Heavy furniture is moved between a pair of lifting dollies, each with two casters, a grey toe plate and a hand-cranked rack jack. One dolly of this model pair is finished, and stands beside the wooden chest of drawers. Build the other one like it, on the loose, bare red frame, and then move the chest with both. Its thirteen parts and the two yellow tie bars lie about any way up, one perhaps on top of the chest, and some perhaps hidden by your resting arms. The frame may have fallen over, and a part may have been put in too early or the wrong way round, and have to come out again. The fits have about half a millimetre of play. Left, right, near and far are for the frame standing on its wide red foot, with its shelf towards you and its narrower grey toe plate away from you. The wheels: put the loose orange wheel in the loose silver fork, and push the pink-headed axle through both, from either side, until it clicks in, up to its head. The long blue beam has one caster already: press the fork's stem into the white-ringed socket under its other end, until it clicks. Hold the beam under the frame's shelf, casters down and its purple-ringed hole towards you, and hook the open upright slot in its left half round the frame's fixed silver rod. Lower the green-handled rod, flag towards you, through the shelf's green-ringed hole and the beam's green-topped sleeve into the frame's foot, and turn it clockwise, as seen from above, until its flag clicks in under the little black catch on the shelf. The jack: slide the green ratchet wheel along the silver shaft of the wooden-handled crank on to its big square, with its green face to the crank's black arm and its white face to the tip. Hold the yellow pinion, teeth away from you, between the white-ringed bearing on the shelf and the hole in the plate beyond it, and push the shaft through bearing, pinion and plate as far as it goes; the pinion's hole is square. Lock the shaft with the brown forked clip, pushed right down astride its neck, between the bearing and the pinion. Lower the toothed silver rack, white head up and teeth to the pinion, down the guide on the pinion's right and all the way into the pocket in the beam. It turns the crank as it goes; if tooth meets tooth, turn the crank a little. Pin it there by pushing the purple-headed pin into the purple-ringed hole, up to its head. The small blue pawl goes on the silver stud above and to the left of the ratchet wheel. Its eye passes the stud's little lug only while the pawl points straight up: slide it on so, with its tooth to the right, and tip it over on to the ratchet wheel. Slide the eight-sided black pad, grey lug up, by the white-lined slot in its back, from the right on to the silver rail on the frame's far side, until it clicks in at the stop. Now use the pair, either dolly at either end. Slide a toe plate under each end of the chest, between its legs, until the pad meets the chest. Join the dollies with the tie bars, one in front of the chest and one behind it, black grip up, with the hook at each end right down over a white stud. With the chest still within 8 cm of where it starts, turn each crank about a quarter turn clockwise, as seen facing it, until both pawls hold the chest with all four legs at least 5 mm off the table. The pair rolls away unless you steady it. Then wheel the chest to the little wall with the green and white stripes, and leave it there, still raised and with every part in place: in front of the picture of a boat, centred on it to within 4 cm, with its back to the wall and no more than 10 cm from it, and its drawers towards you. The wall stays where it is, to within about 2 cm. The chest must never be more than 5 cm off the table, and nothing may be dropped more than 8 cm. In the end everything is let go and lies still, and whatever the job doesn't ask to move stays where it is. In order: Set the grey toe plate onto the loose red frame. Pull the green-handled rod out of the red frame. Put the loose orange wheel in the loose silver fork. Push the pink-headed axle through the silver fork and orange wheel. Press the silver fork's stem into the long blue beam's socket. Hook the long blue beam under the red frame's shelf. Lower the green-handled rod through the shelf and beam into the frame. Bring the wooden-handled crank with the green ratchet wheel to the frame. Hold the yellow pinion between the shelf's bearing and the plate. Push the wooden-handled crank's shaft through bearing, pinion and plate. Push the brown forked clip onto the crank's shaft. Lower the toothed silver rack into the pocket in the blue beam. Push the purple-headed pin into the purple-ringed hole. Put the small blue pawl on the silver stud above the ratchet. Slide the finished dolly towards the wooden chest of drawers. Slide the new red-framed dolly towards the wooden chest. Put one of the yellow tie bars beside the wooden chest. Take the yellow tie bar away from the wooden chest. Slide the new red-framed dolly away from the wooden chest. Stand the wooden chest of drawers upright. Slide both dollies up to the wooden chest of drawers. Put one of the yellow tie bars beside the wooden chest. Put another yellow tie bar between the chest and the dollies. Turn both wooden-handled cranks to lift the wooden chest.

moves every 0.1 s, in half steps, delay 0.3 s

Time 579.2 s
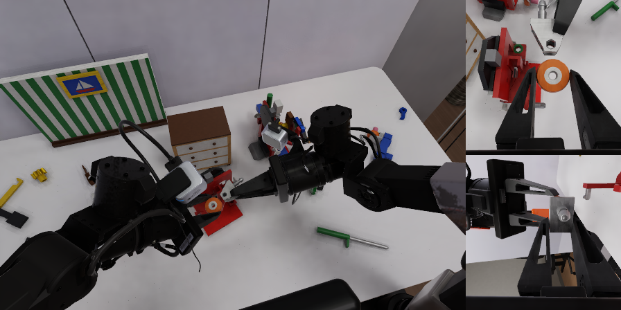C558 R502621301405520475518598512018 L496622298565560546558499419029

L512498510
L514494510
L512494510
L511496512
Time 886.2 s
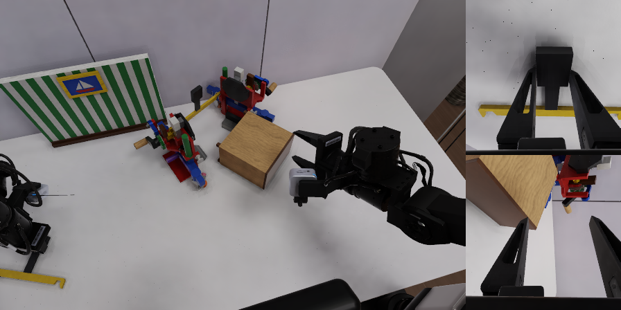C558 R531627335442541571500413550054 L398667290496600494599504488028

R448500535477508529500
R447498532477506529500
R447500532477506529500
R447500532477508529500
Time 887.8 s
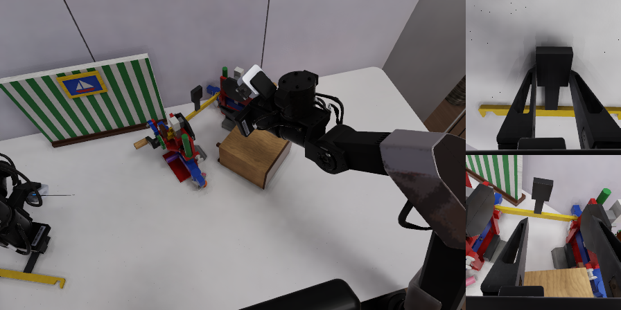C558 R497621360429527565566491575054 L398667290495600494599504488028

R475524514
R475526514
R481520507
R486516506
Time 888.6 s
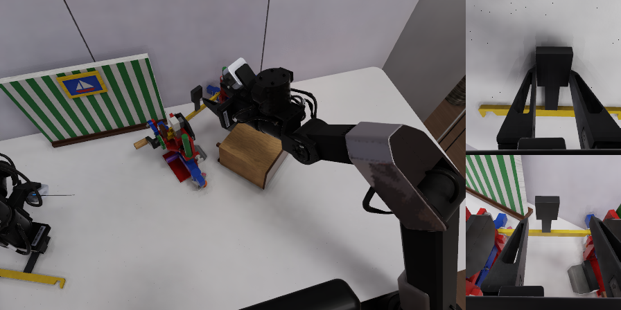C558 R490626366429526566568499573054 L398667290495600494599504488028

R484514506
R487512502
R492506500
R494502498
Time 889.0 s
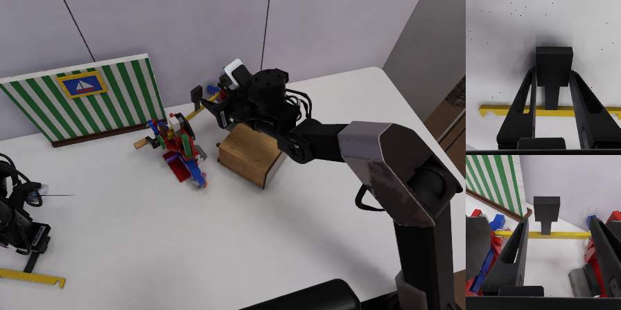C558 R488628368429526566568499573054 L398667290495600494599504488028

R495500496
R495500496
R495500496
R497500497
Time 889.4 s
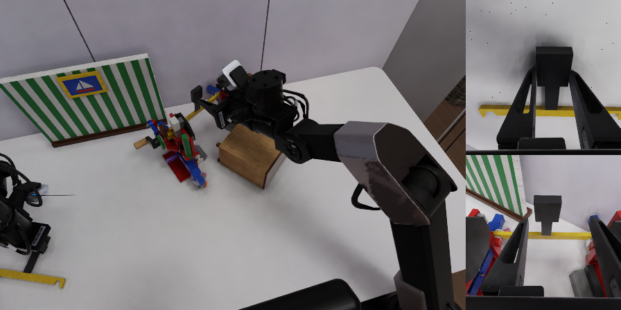C558 R487629368429527566568499573054 L398667290495600494599504487028

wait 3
R486506506498500501492
R476510510498500501492
R472514509498500501495
R477516508
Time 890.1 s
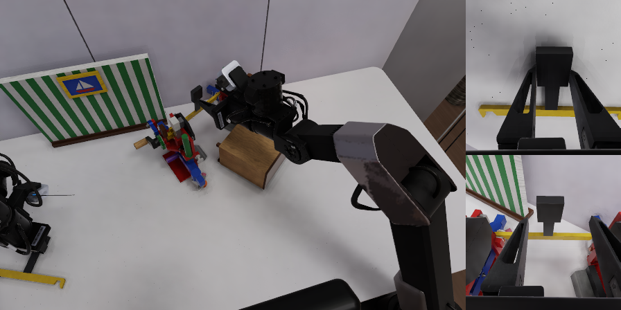C558 R486629368429526566568500573051 L398667290495600494599504487028

R488510505
R492508506
R491506508
R488504511
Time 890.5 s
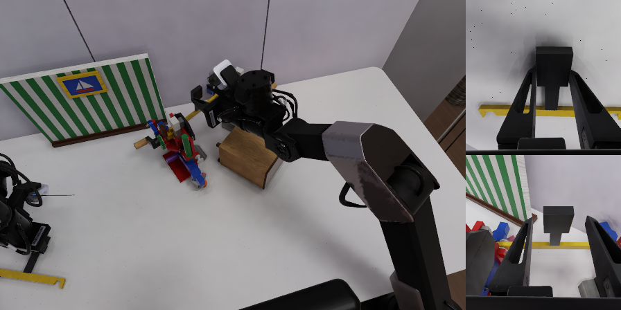C558 R482630369429526565568502573046 L398667290495600494599504487028

R488508511
R489508509
R494506507
R498504501
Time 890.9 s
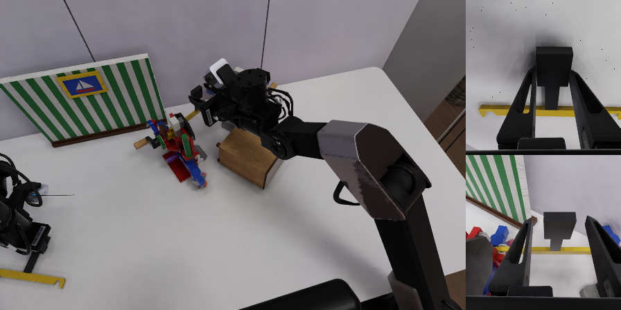C558 R480631371429526565568501573046 L398667290495600494599504487028

R500502500498500499460
R500502500498500499460
R500500500500500500468
R500500500500500500473
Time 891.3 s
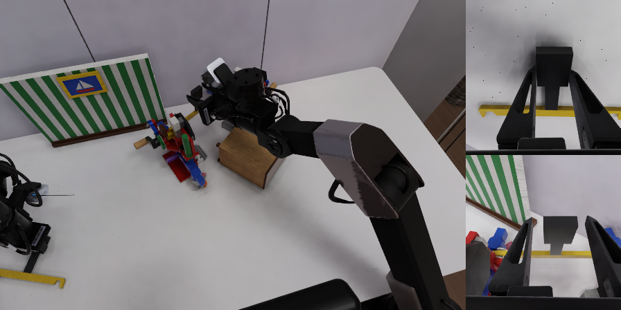C558 R480632372429526565568502573032 L398667290495600494599504487028

R500502500500500500473
R500502500500500500473
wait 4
R500494500
R500488500
R500488500
R500482500
R500480500
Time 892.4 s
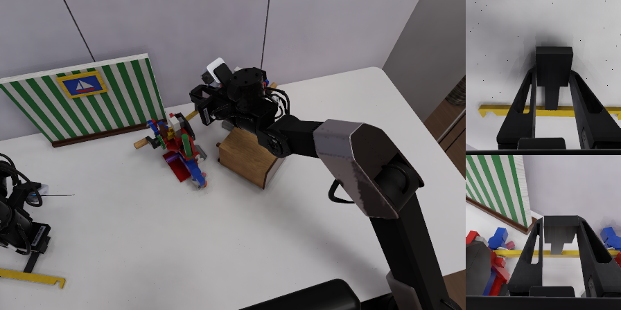C558 R479632372429527565568502573028 L398667290495600494599504487028

R500478500
R499474502
R500474500
R497472503
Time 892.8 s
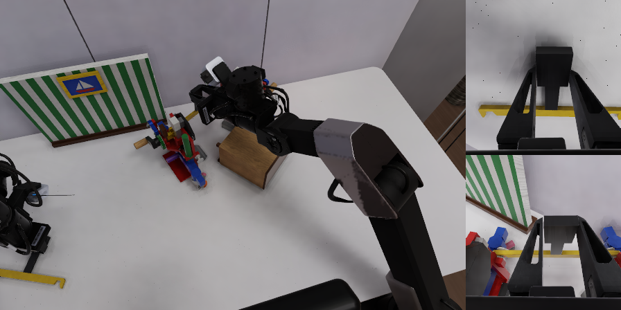C558 R479632372429528565568502573028 L398667290495600494599504487028

R494468507
R494468507
R492464506505500506490
R491462508505500506490
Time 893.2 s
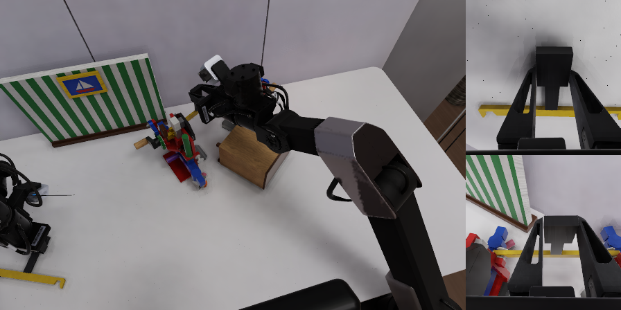C558 R479632372430531564568502573028 L398667290495600494599504487028

R491460508505500506490
R491466508505500504490
R495484503
R498492499
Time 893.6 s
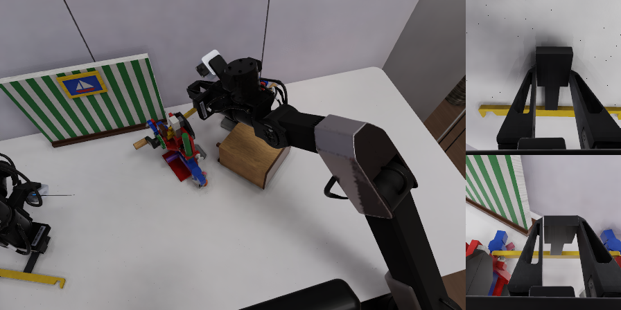C558 R478627374429528565568502573028 L398667290495600494599504487028

R499496498
hold
R500496500
R500494500
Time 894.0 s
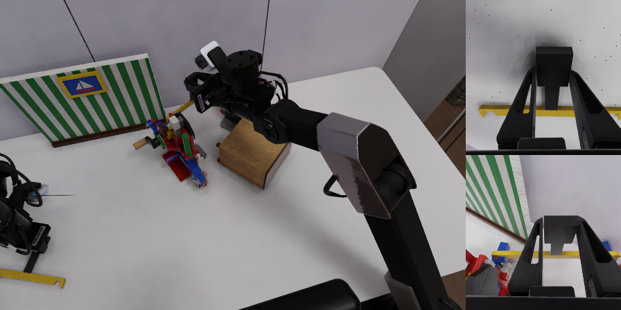C558 R477624374429528565568502573028 L398667290495600494599504487028

R500496500
hold
hold
hold
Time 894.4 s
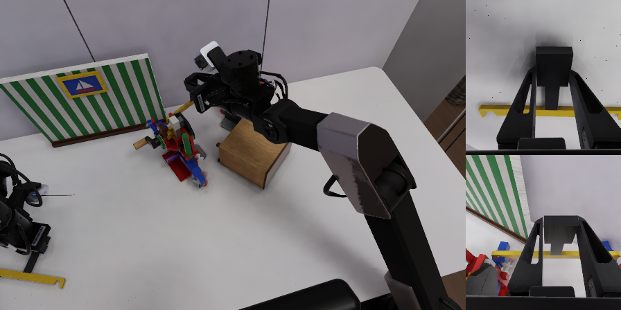C558 R477624374429527565568502573028 L398667290495600494599504487028

L500500500498500499514
L500500500498500499514
L499500502500500500512
hold
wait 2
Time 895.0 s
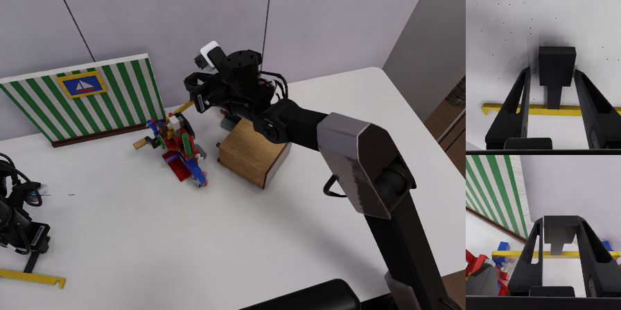C558 R477624374429527565568502573028 L397667290494600493599505488040

hold
R504484501505498504490
R506470502510498509490
R510458501513500512490
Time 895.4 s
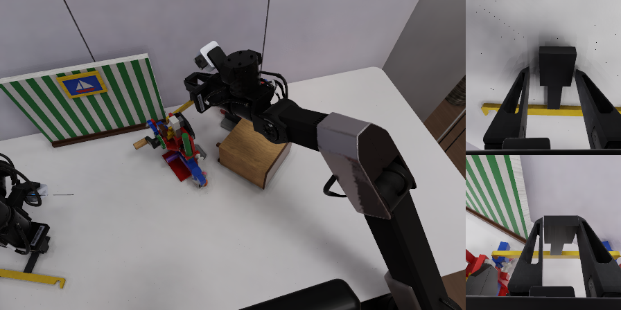C558 R477624374429527565568502573028 L397667290495600493599504488040

R511444497514500517490
R515434492517500520490
R517432491517500520490
R522436488514500517490
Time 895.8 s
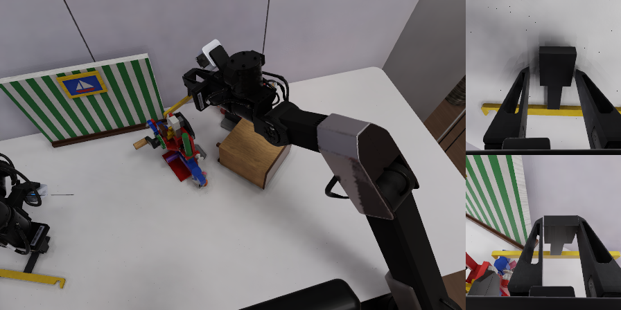C558 R477618374427517566567501574028 L397667290495600493599504488040

R523436486513500514490
R535436481510502509490
R542438477507502506490
R559450471500502500490
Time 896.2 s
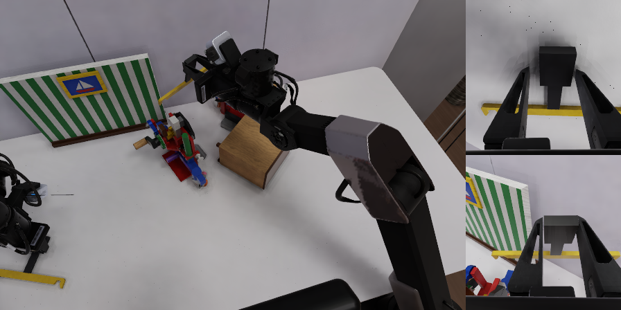C558 R479607371426502567567501574028 L397667290495600493599504488040

R571460465495500494490
R554474474495500494490
R555472475495502494490
R560478468492500491490
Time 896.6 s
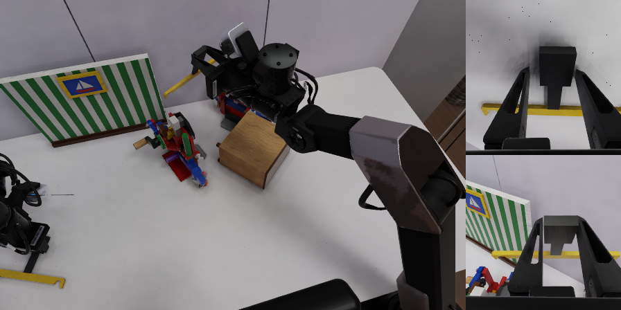C558 R487600366426502567567501574028 L397667290495600493599504488040

R551484475494500492490
R556488479494498486490 L501482502
R564512479488492476490 L501462504
R555514489491496483490 L498464506
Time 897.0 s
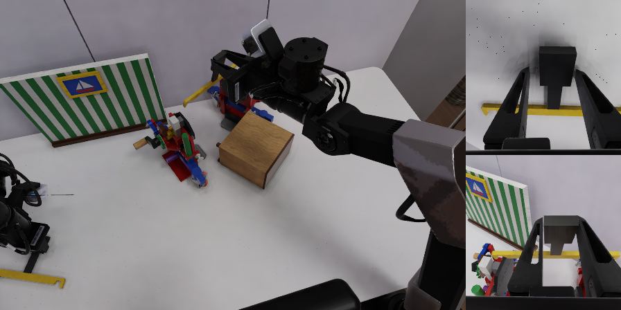C558 R497597361426509567567502574028 L397667290495600493599504488040

R555514491491498483490 L511456520517498505500
R556532485487494473490 L526448524525494507500
R550528492488496478490 L522448523523496507500
R552518493489498480490 L529452523527496508500
